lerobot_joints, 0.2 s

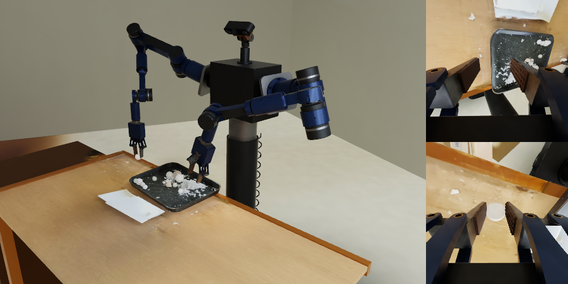R joints -35 0 -132 -105 -50 37, 283 -473 78, 0 0 -100, -34 94 0, 31. L joints 4 41 -103 76 -51 117, 358 117 183, 1 -39 -92, 1 -92 39, 49. Torso joints 89. Base. Camera 1228 1229 846, -62 -71 -34, -75 66 0
{"right_j1.pos": -35.1, "right_j2.pos": 0.4, "right_j3.pos": -132.3, "right_j4.pos": -105.1, "right_j5.pos": -50.1, "right_j6.pos": 37.3, "right_grip.pos": 41, "left_j1.pos": 3.9, "left_j2.pos": 41.1, "left_j3.pos": -102.7, "left_j4.pos": 75.6, "left_j5.pos": -50.5, "left_j6.pos": 117.3, "left_grip.pos": 65, "t1.pos": 88.8, "forward.pos": 0.0, "left.pos": 0.0, "turn_left.pos": 0.0}

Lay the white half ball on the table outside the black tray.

{"right_j1.pos": -36.7, "right_j2.pos": 1.9, "right_j3.pos": -131.3, "right_j4.pos": -106.8, "right_j5.pos": -49.1, "right_j6.pos": 38.2, "right_grip.pos": 31, "left_j1.pos": 3.9, "left_j2.pos": 41.1, "left_j3.pos": -102.7, "left_j4.pos": 75.6, "left_j5.pos": -50.5, "left_j6.pos": 117.3, "left_grip.pos": 67, "t1.pos": 88.8, "forward.pos": 0.0, "left.pos": 0.0, "turn_left.pos": 0.0}
